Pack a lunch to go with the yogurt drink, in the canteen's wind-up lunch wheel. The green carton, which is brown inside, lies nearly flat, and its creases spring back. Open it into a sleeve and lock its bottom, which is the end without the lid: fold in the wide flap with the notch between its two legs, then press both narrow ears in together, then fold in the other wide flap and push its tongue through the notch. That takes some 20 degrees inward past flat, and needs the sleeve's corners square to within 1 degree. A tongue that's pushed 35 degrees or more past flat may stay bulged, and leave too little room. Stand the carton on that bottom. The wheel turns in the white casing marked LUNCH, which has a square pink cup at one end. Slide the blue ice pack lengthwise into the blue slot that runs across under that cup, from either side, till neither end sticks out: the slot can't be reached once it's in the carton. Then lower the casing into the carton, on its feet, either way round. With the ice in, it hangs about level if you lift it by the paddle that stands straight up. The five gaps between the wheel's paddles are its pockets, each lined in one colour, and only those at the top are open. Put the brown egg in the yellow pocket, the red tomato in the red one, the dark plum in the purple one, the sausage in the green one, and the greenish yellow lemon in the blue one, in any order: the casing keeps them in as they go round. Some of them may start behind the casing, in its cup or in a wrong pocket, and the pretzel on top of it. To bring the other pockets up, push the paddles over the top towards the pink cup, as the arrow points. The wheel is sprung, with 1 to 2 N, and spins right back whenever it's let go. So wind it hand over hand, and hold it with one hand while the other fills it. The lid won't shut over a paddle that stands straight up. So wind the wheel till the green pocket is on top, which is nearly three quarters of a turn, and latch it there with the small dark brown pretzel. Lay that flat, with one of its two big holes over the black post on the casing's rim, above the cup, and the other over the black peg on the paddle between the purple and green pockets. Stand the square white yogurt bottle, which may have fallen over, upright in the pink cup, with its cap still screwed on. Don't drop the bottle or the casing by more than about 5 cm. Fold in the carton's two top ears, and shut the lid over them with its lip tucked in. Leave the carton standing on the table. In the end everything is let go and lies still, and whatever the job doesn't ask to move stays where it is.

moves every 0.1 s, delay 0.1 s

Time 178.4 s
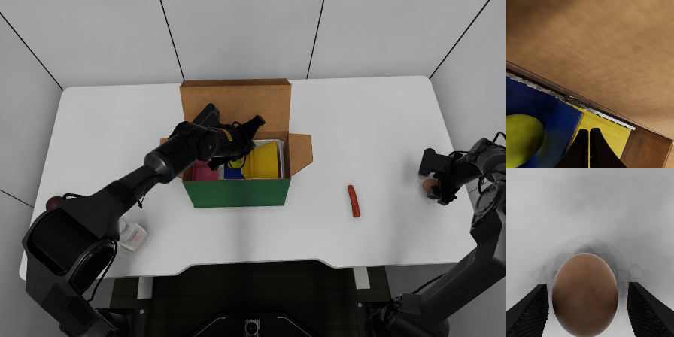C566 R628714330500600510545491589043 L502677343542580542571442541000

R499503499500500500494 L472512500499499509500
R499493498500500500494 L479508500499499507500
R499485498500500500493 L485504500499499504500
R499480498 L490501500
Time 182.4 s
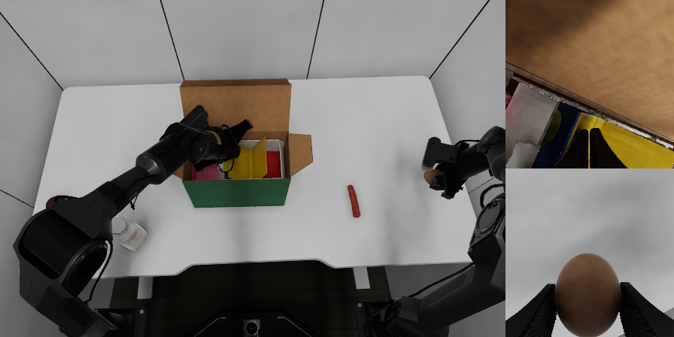C566 R619696328496599513545490589043 L495680343536584542575448541000

R457482494502501508504
R466486495501501506500
R466486494501500507490
R464485494501500507490
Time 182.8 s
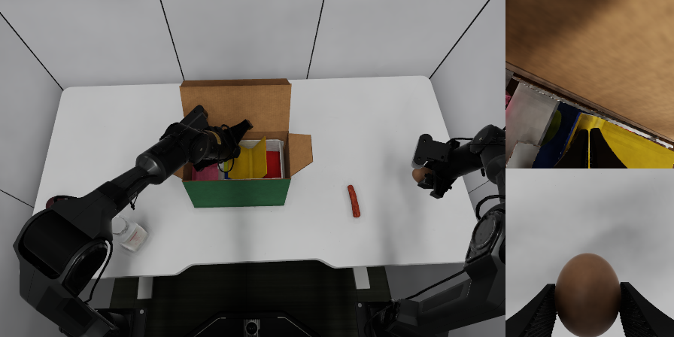C566 R609690327490598516545490589043 L495680343536584542575448541000

R458482493501500508504
R467487495501501506500
R466487494501501507490
R463485493501501507490
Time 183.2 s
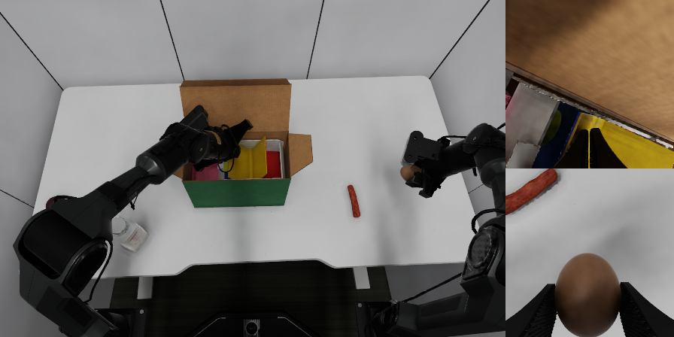C566 R599685326485597518546490588043 L495680343536584542575448541000

R457481493501500508504
R467486494500500507500
R467486494500500507490
R464485493501501507490
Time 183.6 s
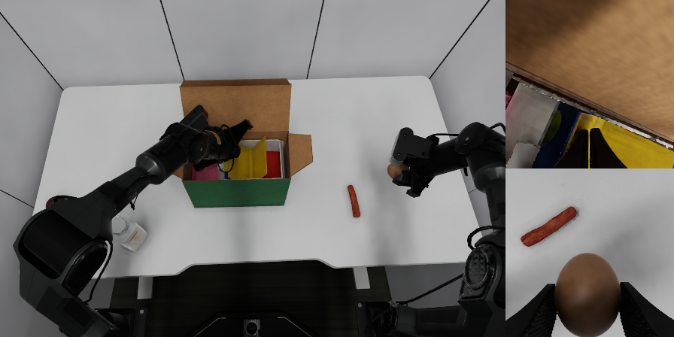C566 R588679324479596520546492588043 L495680343536584542575448541000

R458482492501501508504
R467487494501500507500
R467486494500500507490
R464485493501500507490
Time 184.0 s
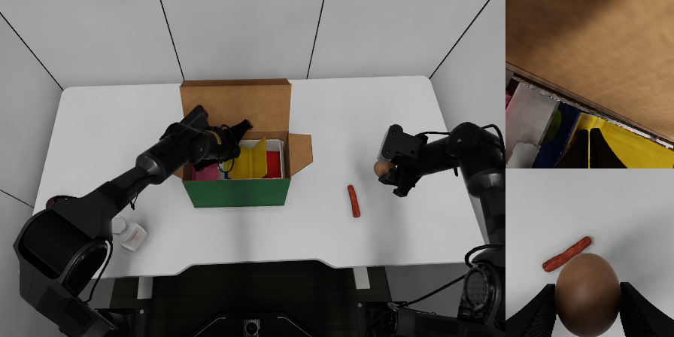C566 R578673323473594523546492588043 L495680343536584542575448541000

R459481492501501508504
R468486494500501507500
R468486494500501507490
R465483494501500507490
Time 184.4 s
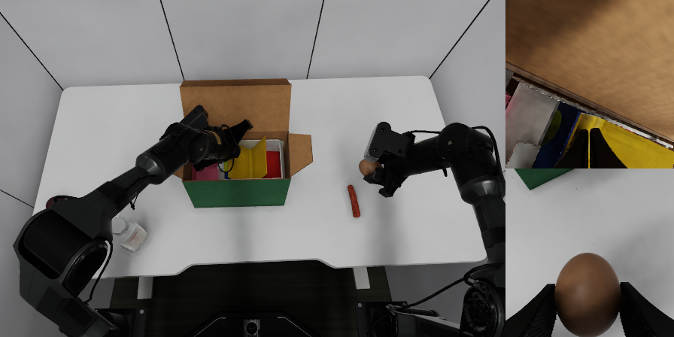C566 R568668321468592524547494588043 L495680343536584542575448541000

R459479494502500508504
R469483496501500506500
R468482497502501506490
R465479497502501507490
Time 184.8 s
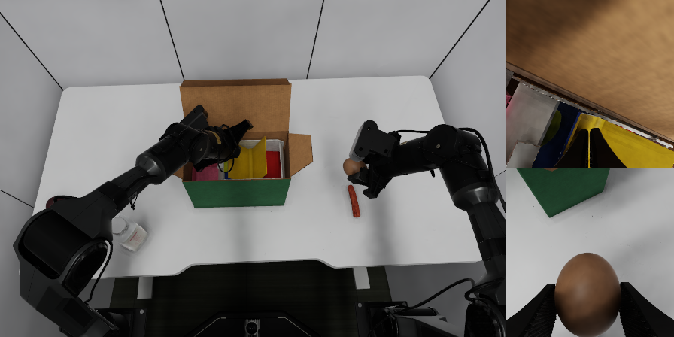C566 R557663319463589525547495588043 L495680343536584542575448541000

R460476496503500508504
R469481497502500507500
R468483499502500507490
R463483501503501507490
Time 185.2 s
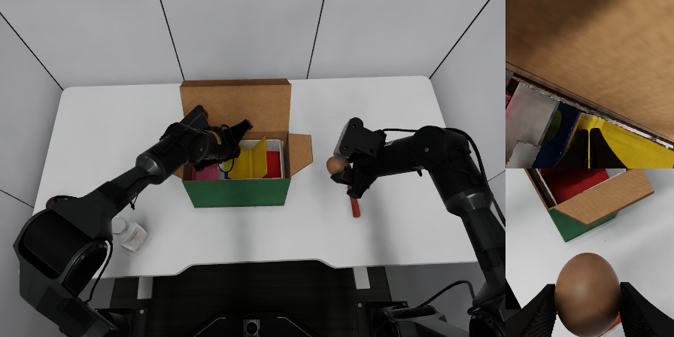C566 R547657318458587526547497588043 L495680343535584542575448541000

R456481502503501508504
R467484504503502507500
R467491510504502507490
R463499514504501507490
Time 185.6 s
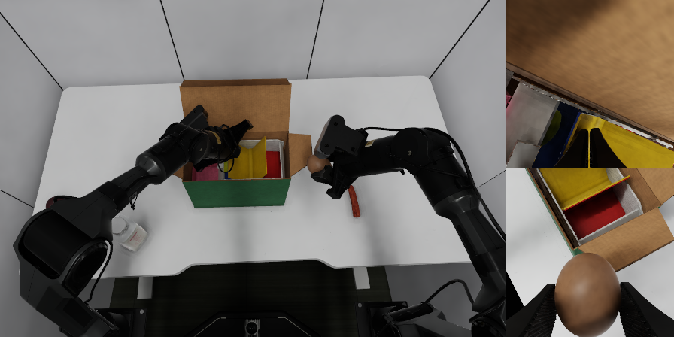C566 R536653317453584528547498588043 L495680343535584542575448541000

R456503518504501508504
R467502515502501507500
R467504517502502507500
R464506519503501508490
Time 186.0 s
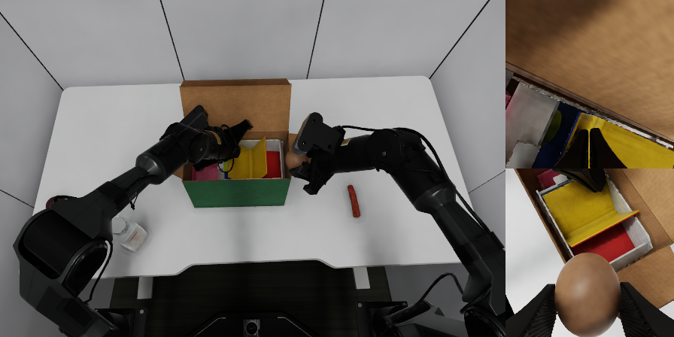C566 R525655321448580529547498588043 L495680343535584542575448541000

R458509521504501508490
R468506517503502507504
R469509517503502507500
R467513518503502508490
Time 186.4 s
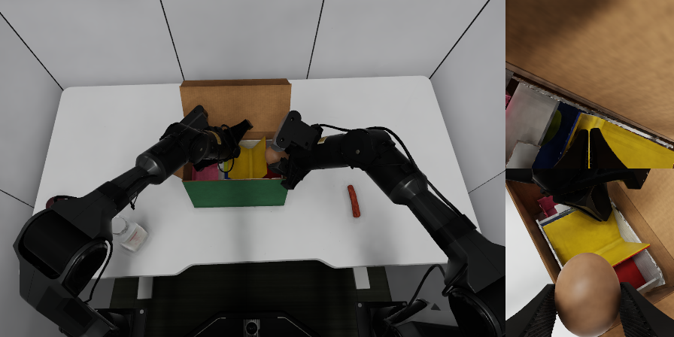C566 R515659325443577531547500588043 L495680343535584542575448541000

R462518520504501508490
R472513515503501506504
R481521511503501504500
R485529510502501504490
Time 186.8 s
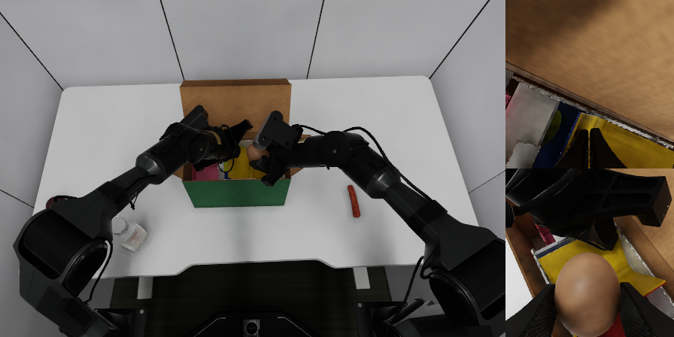C566 R506664329439572533548501588043 L495680343535584542575448541000

R488530508502501503490
R490530506501501502504
R492529506
R494520504501501500514
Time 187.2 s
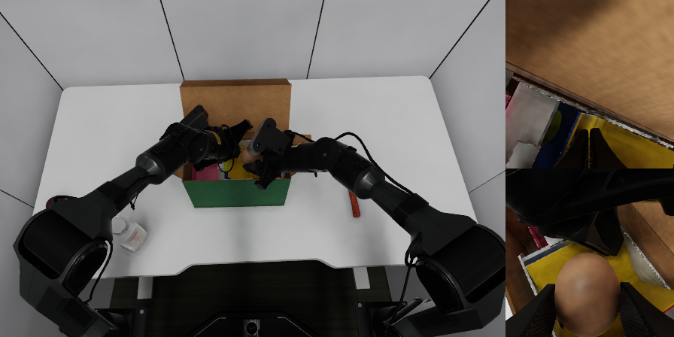C566 R502674331437570534548501588043 L495680343535584542575448541000

R497513503500501500514
R498507501500501500509
R499507499
R499508499
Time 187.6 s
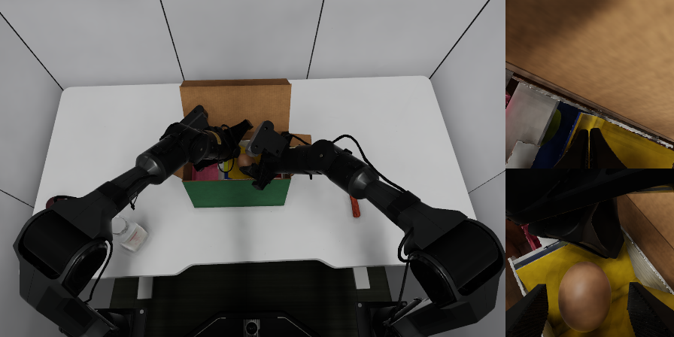C566 R502675332436569535548500588056 L495680343536584542575448541000

R499508499
R500508499
R500508499
R504489496499500499500
R509471494499499498500
R514467492499494494500
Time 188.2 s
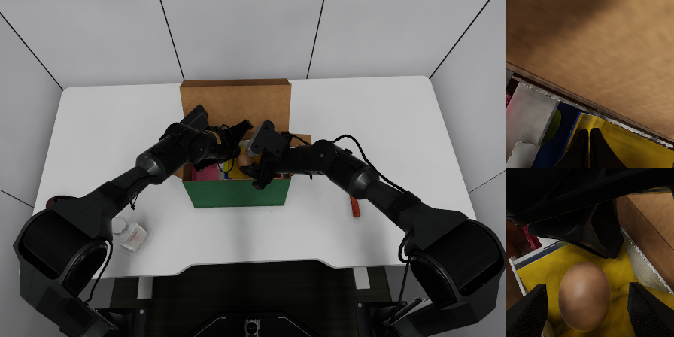C566 R502672331437569534548500588056 L495680343536584542575448541000

R516470493500488490500
R520484493501485487500
R522494492501484486500
R522504492501483486500
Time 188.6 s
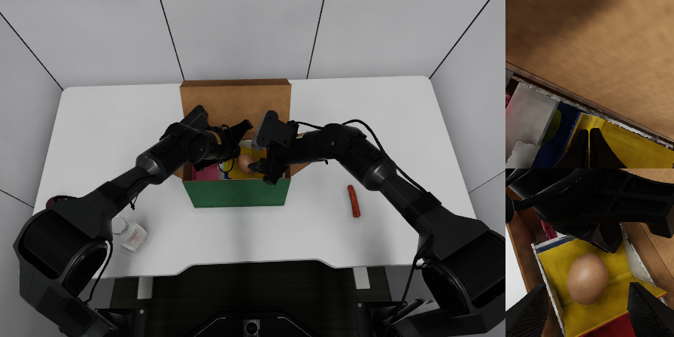C566 R508665329441577525534496594056 L495680343536584542575448541000

R521510493501483486500
R520515494501482486460
R519519495501482486460
R519521495501482486460
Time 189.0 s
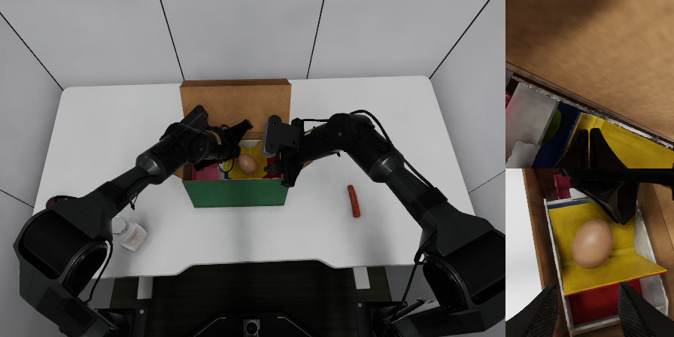C566 R515667326448584515514491599022 L495680343536584542575448541000

R519522495501483486478
R510523498500488490495
R500524501500494494500
R494523503500497498500
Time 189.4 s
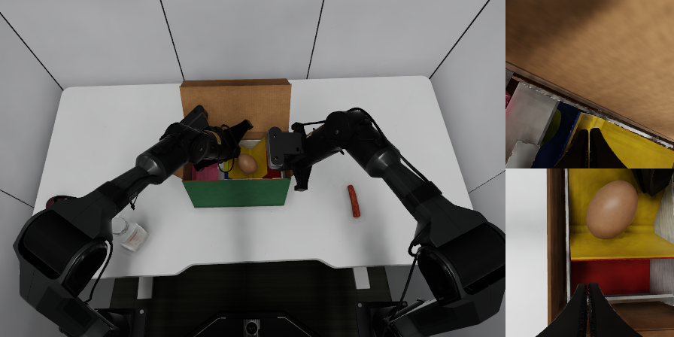C566 R519673325456590509499489599000 L495680343536584542575448541000

R492522504
R492520503
R490514501
R488508499
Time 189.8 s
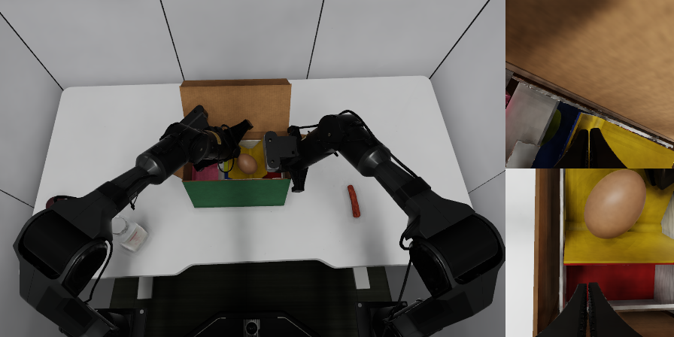C566 R517678327457590510498488599000 L495680343536584542575448541000

R489506499
R488504500
R488502502
R488500503
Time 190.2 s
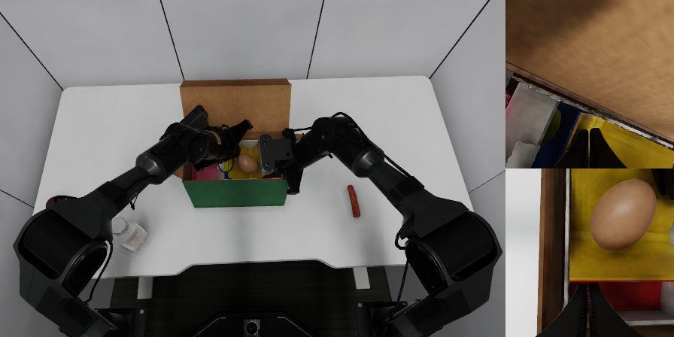C566 R515678326457590508497489599000 L495680343536584542575448541000

R491501503
R494502502
R495502501
R495502501
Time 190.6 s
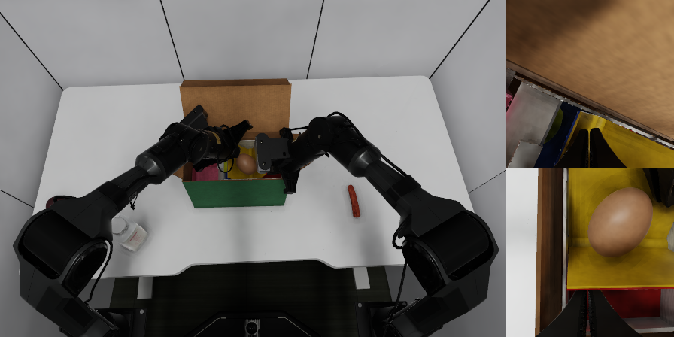C566 R514678326457590508497490599000 L494680343535584541575448541000

R495502502
R495502501
R496502502
R496501502
R496501502
R496501502
R496501502
R497501502
R497501502
R498500501
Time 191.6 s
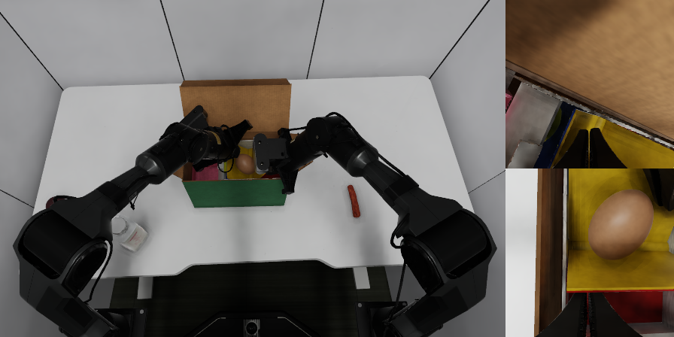C566 R513679326457590508497489599000 L494680343535584541575448541000

R499500501
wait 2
L500490499
L500479498500500499500
L499476498498501494500
L499475498498502490500
L500480498497503485500
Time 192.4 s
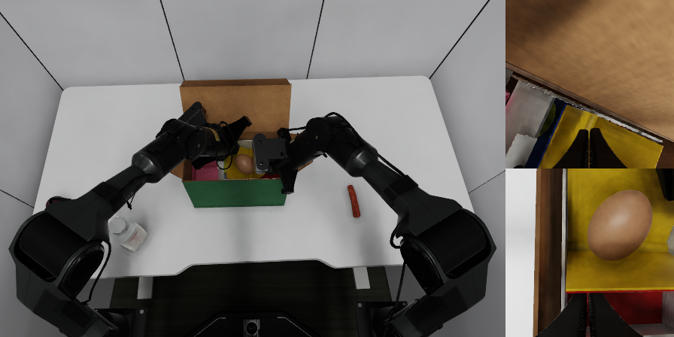C566 R513679326457590509497489599000 L494675343539583541573445541000

L502485497496504482500
R493497501500502504500 L502488496495505480500
R486495501499503509500 L502489496495505479500
R481494500499503513500 L503491496497504485500
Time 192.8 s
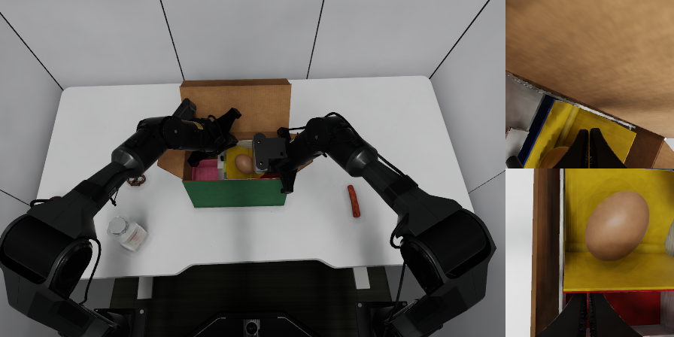C566 R511678327455589510499488599000 L494671343556574536561433543000

R479494499499503515500 L504493495499503492500
R480496498498504515500 L504494495499502497500
R480497499498504515500 L503496495
R481499499498504514500 L513497496
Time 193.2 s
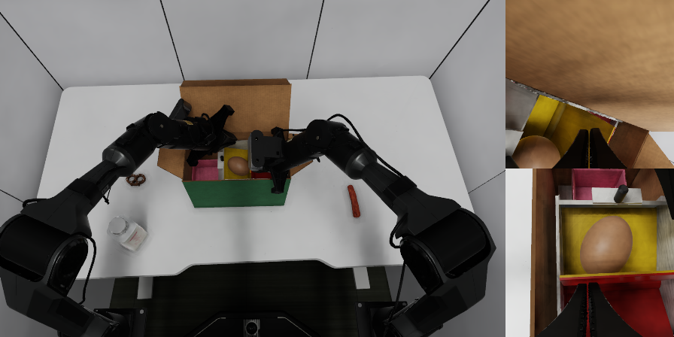C566 R504677327442581511504489599000 L493671343561571535557430543000

R482501499497503513500 L522499497
R488502498497502509500 L529500498
R494502497498501505500 L531502500
R498502496 L525506501
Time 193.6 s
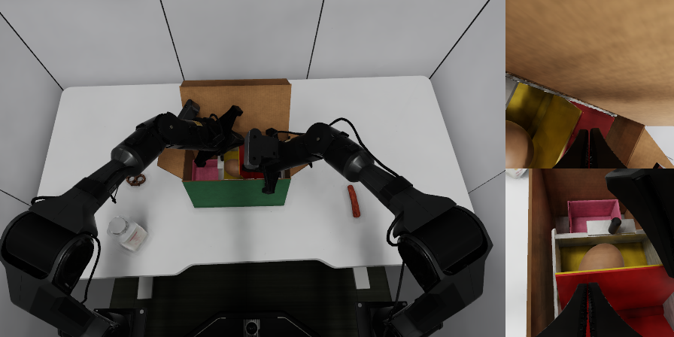C566 R500676327434574513509491599000 L500671343561571534557430543000

R500503496 L520509501
R501502496 L516511501
R501502496 L515512501
R501502496 L500510500503500505500
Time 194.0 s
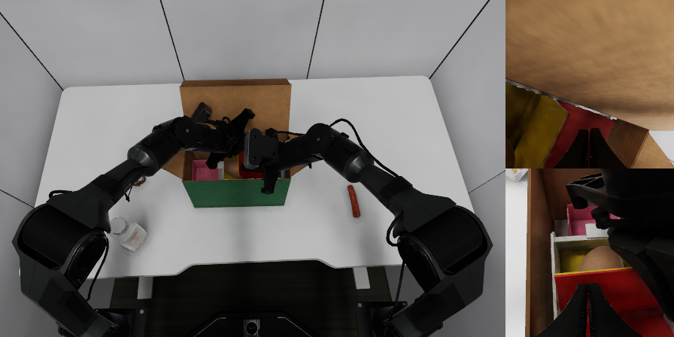C566 R499676327433573513509491599000 L505675343561572534557431544000

R501502496 L484509500505498511500
R511492495 L478509499505498515500
R522481494 L477508498505498516500
R524477495 L482507498503498513500
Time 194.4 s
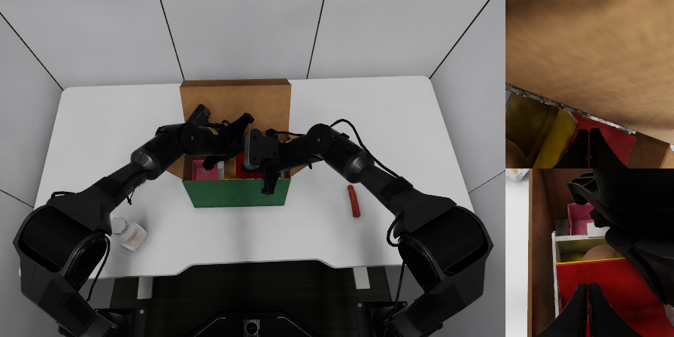C566 R501675327433573513509491599000 L499678344550577539565437541000

R528484495499498494500 L484509497502498514500
R529493495499496488500 L484510497501498515500
R531500497500495484500 L488508496500499511500
R533501499501495482500 L493504496499500507500
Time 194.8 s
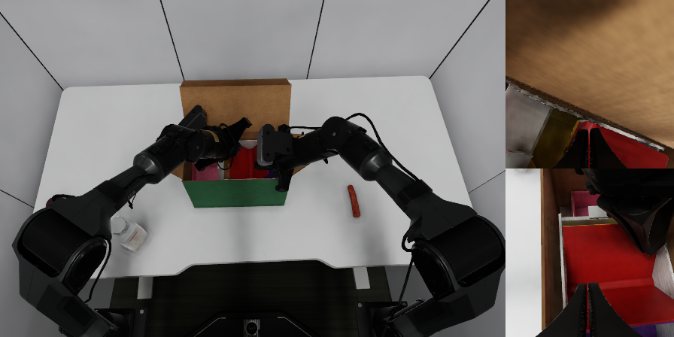C566 R509672326439579510505491599000 L495680344537582543573445541000

R533502499502496481500 L496502496498500504500
R533503499502496480500 L498502496
R521508501501497486500 L499501496
R508512502500499493500 L499501496
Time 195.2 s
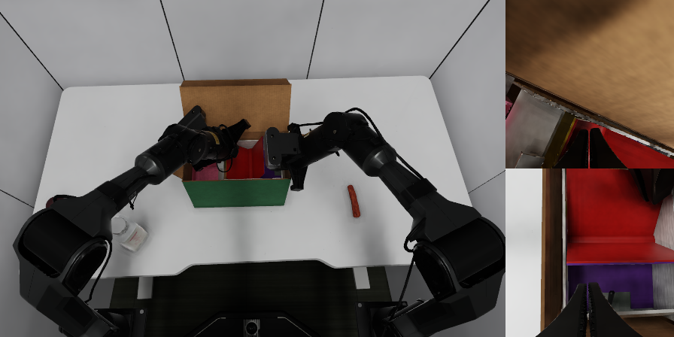C566 R518674326455589509499489599000 L494681344536583543574447542000

R501509501 L499501496
R497512501 L500501496
R496514502 L499501496
R496515501 L499501496
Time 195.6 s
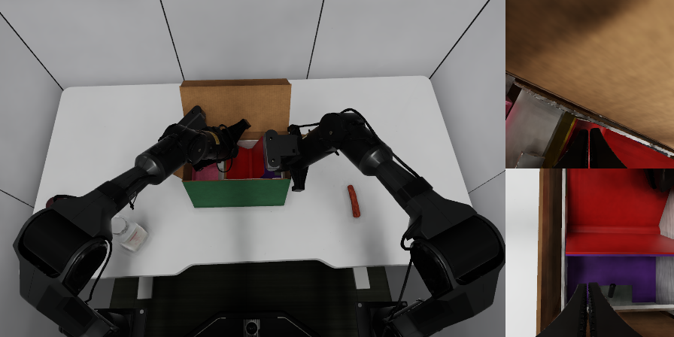C566 R517677327456589509498489599000 L494681344535583543574447542000

R498512501 L500501496
R496506500499499505500 L500501496
R494502500498497511500 L499501496
R494501499498497513500 L499501496
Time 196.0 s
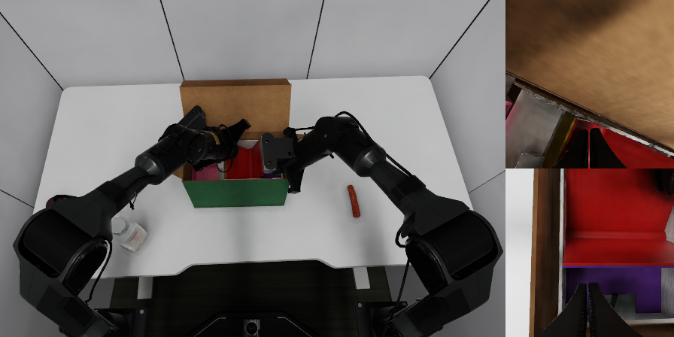C566 R515679326452587507496490599000 L494681344535583543574447542000

R495499501498497515500 L500501496
R494498501498497516500 L500501496
R495499501498497514500 L499501496
R498501499498498509500 L500501496
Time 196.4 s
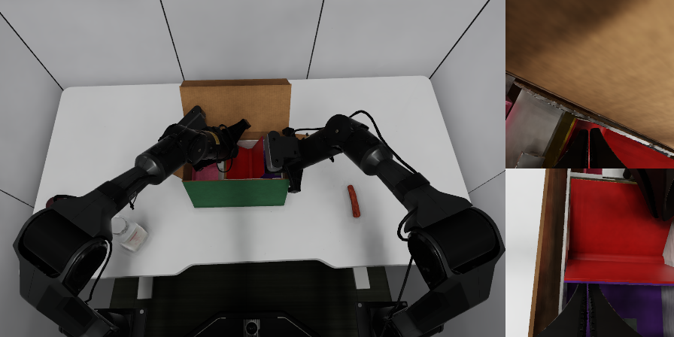C566 R512678327437578505495490599000 L494681344535583543574447542000

R500503499498499504500 L500501496
R502504498 L500500497
R502504498 L501500498
R503504498 L501500498
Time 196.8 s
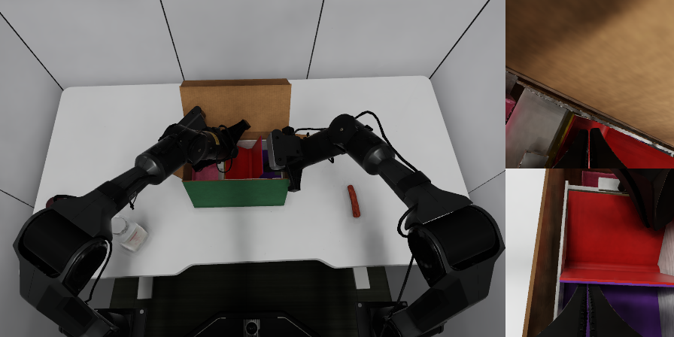C566 R511677327435575505495489599000 L493681344535584543574448542000

R503504498 L500500498
R503504498 L501500498
R503504498 L501500498
R503504498 L501500498
R503504498 L501500498
R502504498 L501500498
R502504498 L501499498
